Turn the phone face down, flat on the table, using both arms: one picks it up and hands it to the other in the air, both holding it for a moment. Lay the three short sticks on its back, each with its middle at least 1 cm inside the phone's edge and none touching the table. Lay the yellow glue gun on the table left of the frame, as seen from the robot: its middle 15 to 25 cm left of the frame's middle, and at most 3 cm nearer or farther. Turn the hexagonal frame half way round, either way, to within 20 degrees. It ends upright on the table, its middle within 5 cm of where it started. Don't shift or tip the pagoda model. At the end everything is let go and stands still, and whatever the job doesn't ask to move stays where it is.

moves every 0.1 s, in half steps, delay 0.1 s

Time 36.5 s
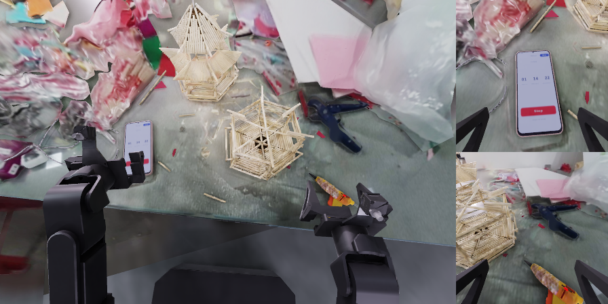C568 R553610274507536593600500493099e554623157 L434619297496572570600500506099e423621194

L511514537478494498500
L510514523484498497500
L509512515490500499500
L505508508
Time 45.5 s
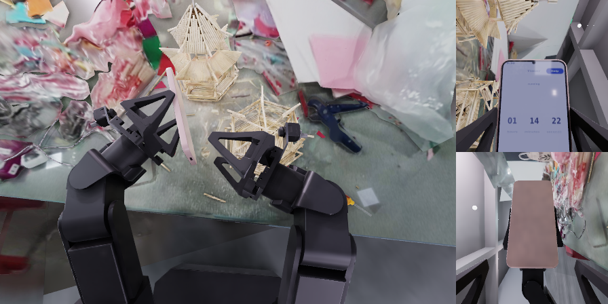C568 R493581283413499550500600500099e533620193 L477581304565500576500400500078e447619202

R464500523498500500500e514492523
R452500530e517488531
R453504520500494496500
R467506519
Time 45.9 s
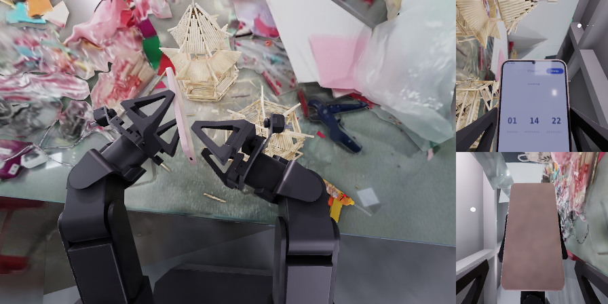C568 R486580287414500551500600500099e535618197 L477581304565500576500400500078e447619202

R473500512
R475498510e519492516
R480494504e519494513
R492504497
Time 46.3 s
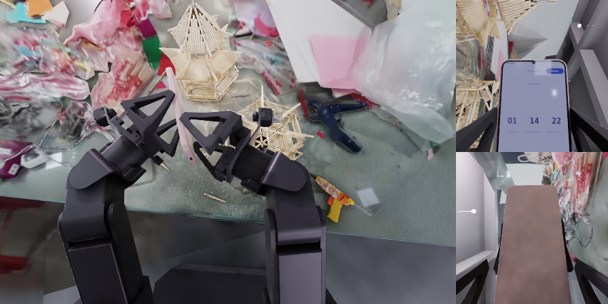C568 R481580290414500550500600499099e535617200 L477581304565500576500400500078e447619202

R506504502
R504502500
R504502500498500500460
R504502500498500500460
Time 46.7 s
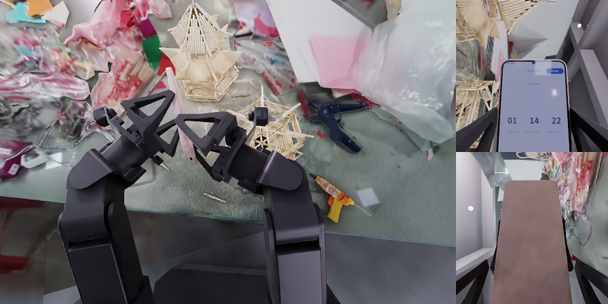C568 R480581290413501550501600500092e537616201 L477581304565500576500400500078e447619202

R504500502500502502460
R504500502500502502460
R504502500498500500460
R504502500498500500460
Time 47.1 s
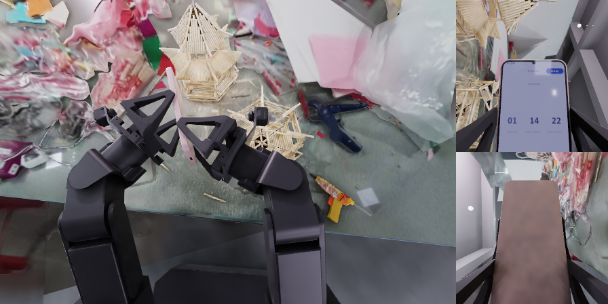C568 R480581290413501550501600500079e537616201 L477581304565500576500400500078e447619202

hold
hold
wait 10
L500500498500500502523
L500500500500500502523
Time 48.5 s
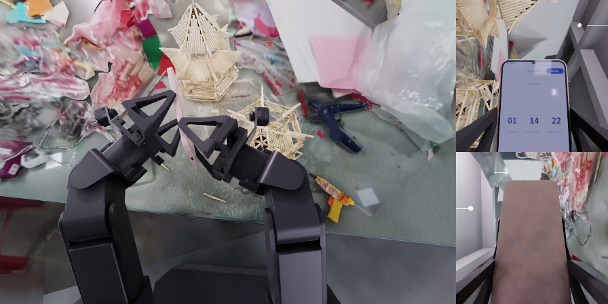C568 R481581290413501550501600499079e537616201 L477581304565500576500400501079e447619202

L500500500500500500520
R494498498 L500500498
R492496497
R492498497
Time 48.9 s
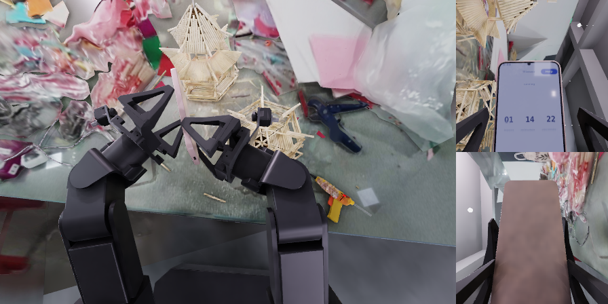C568 R482581291414502550501600498079e537616201 L477581305565500576500400500099e447619202

R494498498
R494498498 L489502487
R496498498 L480502476
R496500498 L455506464500500506500e436514475
Re529496506 L432516457499498512500e407516469
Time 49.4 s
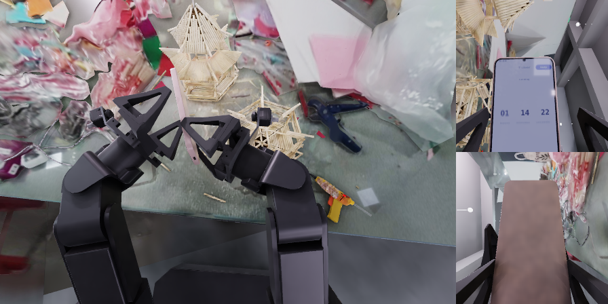C568 R482581290413502550501600498079e538616201 L476579302566499575499400499099e444619201

R494506502504498496490e539492511 L424522474501498538500
R494516504507496485490 L441514489502500550500
R483518517510496479490 L448510504504502554476
R466524521518494470490 L441504513506502556476
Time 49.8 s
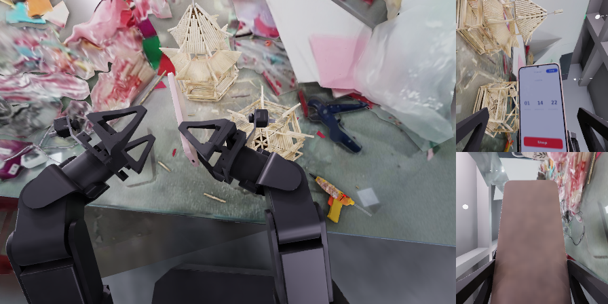C568 R479585291413507549509600503079e543615203 L460584298561519577530405500088e421618200

R460536523519492462490 L441508515505500556474
R460548525519490458490e540462553 L445512514502502554488
R458550529521490456490e537458559 L445514512502502554495
R460550531522490454490 L439516517503500556500
